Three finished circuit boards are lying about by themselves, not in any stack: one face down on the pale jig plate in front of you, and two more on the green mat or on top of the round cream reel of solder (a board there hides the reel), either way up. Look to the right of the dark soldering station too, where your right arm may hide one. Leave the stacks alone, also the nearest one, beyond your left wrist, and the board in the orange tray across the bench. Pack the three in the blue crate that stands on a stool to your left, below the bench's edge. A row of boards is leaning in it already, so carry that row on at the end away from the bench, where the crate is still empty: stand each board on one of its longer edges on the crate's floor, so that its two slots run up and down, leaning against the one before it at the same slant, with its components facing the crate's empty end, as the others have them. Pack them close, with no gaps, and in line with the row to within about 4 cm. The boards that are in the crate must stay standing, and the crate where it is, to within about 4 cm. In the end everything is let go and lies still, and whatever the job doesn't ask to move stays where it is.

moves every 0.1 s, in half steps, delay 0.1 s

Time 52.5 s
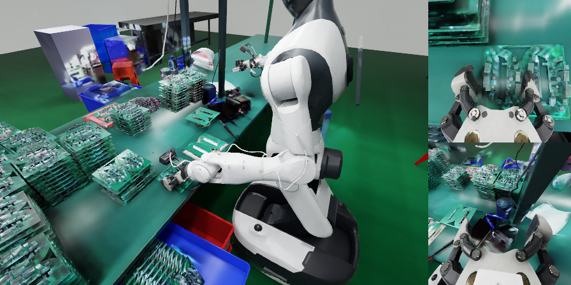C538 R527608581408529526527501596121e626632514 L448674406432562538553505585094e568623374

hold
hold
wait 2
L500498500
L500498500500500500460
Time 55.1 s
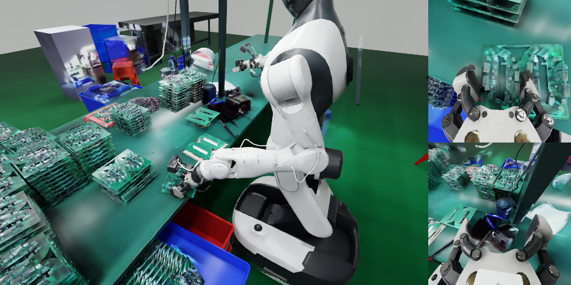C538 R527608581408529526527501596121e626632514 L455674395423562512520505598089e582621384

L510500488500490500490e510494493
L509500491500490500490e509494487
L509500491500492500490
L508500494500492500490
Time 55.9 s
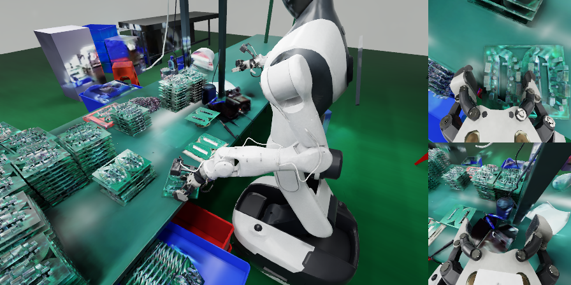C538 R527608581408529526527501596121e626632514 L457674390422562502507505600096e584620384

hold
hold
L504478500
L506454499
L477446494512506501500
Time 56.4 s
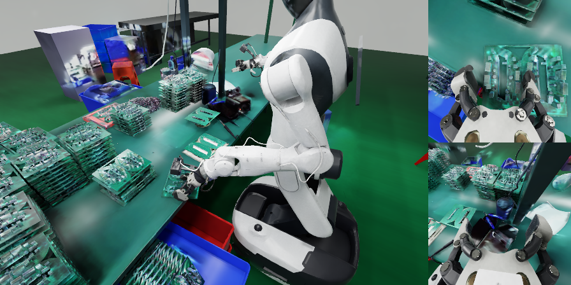C538 R527608581408529526527501596121e626632514 L458672390422563502507505600095e584619382

L447452488521508503500
L429454473526510503460
L430462472530510501460
L453476472517506503460
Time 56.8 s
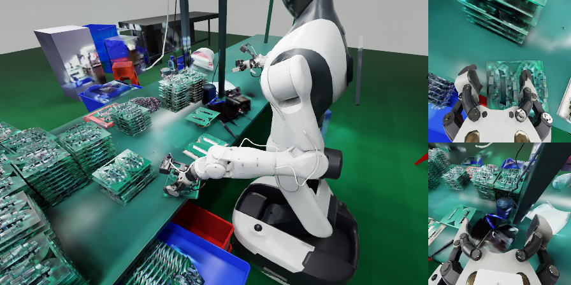C538 R527608581408529526527501596121e626632514 L449663389423561519514488598074e577621377

L465478470521506501472
L469476469530510498484
L475472445533506499494
L492480444534506497500
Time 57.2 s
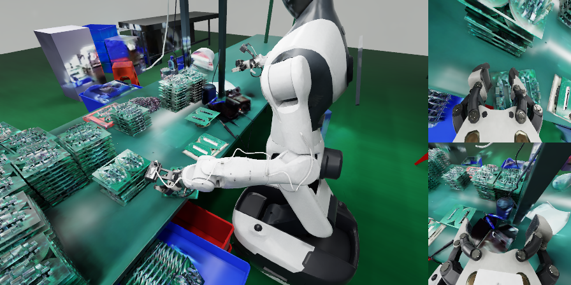C538 R527608581408529526527501596121e626632514 L442658384425556535521469593037e568622371

L519490439533504495500
L534494438533502495500
L552508443531500491500
L559512448530498492500
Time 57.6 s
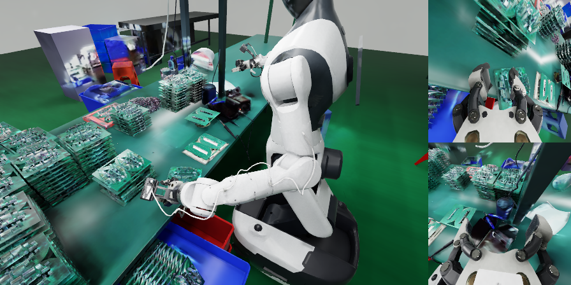C538 R527608581408529526527501596121e626632514 L447655374428547552523446581037e566620366

L552514461521498494500
L556518468521496492500
L563520473522496491500
L561522474521496492500
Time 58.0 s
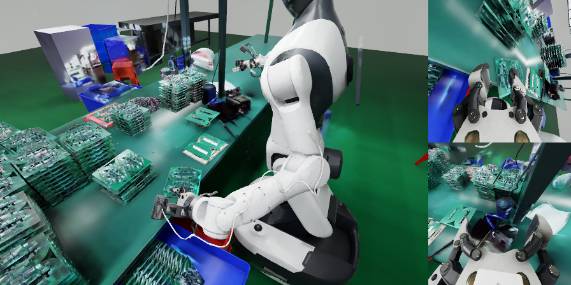C538 R527608581408529526527501596121e626632514 L457657367430540559519431570037e571617363

L562524481522494491500
L567528487526494489500
L555526490522494489500
L553528498523492488500
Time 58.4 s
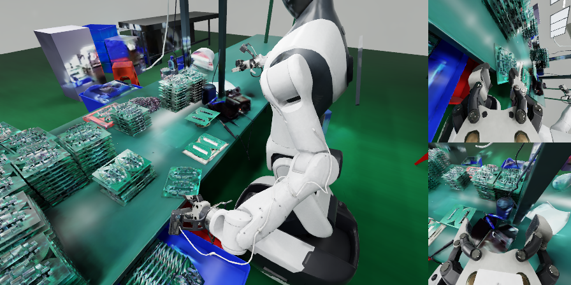C538 R527608581408529526527501596121e626632514 L469661364430534563513419557037e577615364

L557530507530492489500
L558540518533490486500
L547538523533490486500
L527524518521494492500e512494501
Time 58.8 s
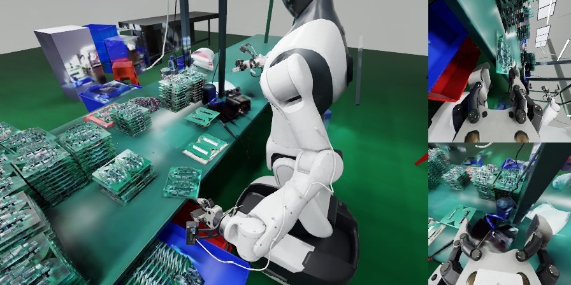C538 R527608581408529526527501596121e626632514 L479666366428525565503408539037e581615366

L516522519518494491500e508494498
L514520524521494492500
L516522528521494492500
L506516526517496494500
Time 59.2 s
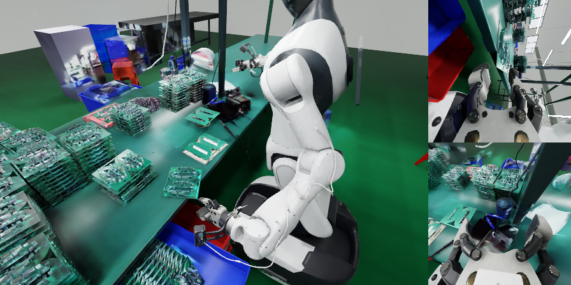C538 R527608581408529526527501596121e626632514 L483670370426520564496403526037e582615367

L500512522515496495500
L498510519512496496500e499498498
L499508516510498497500e502496495
L502508513507500496500
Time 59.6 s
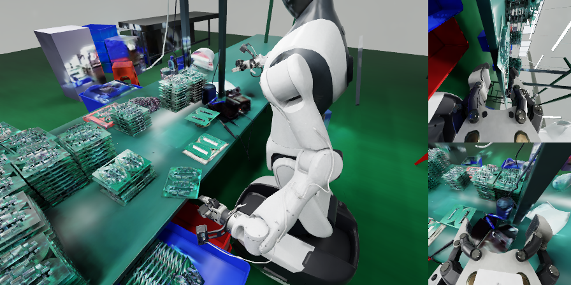C538 R527608581408529526527501596121e626632514 L483672374425516564493402516037e582615369

L503506510505498497500
L499504512505498497500
L498504514507498496500
L496502511506498499500
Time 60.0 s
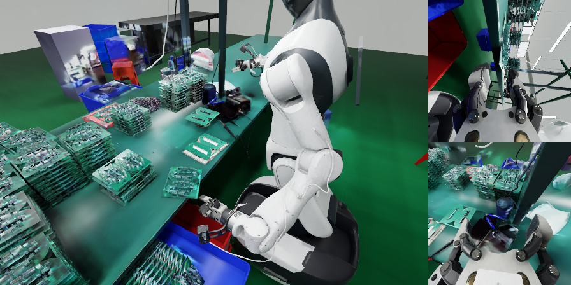C538 R527608581408529526527501596121e626632514 L484674376425516564490401512037e582615369

L498500505
Le501496493
Le500496491
hold
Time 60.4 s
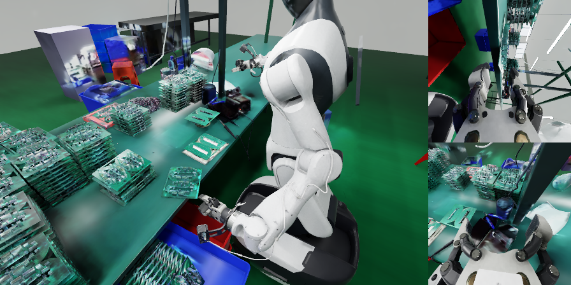C538 R527608581408529526527501596121e626632514 L483674377424514563490401510037e582616369

hold
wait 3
L487502513501500502500
L477504520502500504500
L472502525504500504500
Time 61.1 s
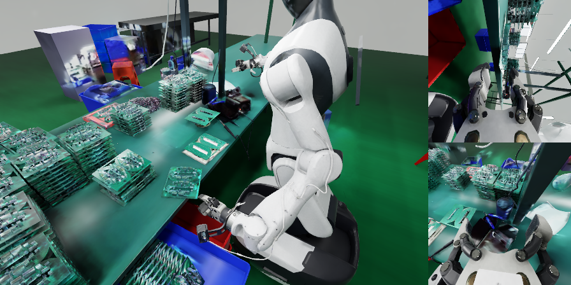C538 R527608581408529526527501596121e626632514 L482674378424514563490401510037e581616369

L482502513
L486502512
L486500512501500502500
L485500514
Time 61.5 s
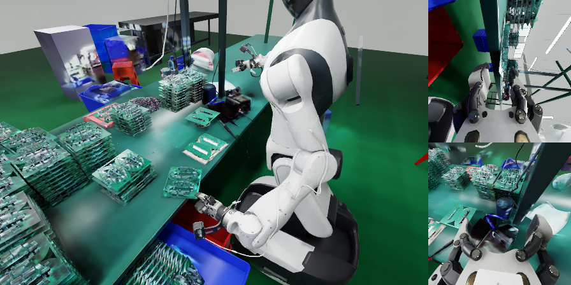C538 R527608581408529526527501596121e626632514 L479675381424512563492401508037e579617370

L487500511
L489500510501500502500
L491500509
L489502510502502504500
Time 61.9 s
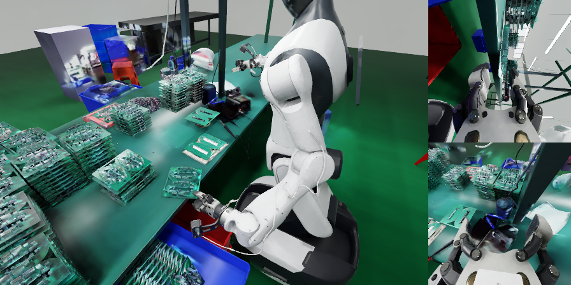C538 R527608581408529526527501596121e626632514 L477675382423511563492401507037e578618371

L490502507
L492500506503500501463
L496498502500500500463
L498498501500500500476
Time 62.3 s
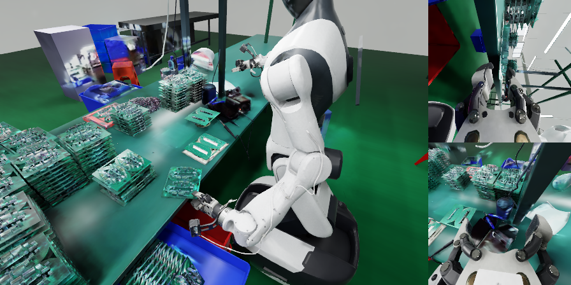C538 R527608581408529526527501596121e626632514 L476675383424509564494400507025e576619371

hold
hold
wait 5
L508482485505500506496
L516462470511498513496
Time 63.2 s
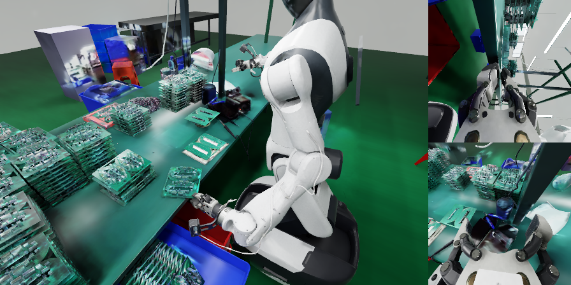C538 R527608581408529526527501596121e626632514 L475675384424509564494400507005e576619371

L509468442514488506497
L496476428515480499497
L494486447511484499497
L493490445510484497497
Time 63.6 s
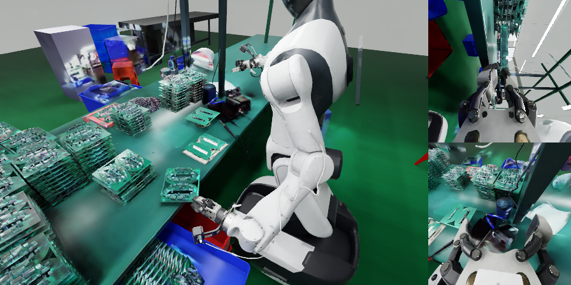C538 R527608581408529526527501596121e626632514 L476668374419499558498400495004e577618370

L488490435515478495497e502492486
L486488436513478496497e503490483
L490492440513480494497
L489490432515478495497
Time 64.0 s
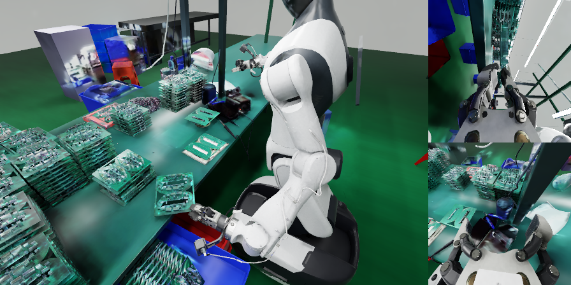C538 R527608581408529526527501596121e626632514 L474666363412497547497401487004e577617368

L490488438512480496497
L490490438512478496497
L488486430515474495497
L490488440513478496497
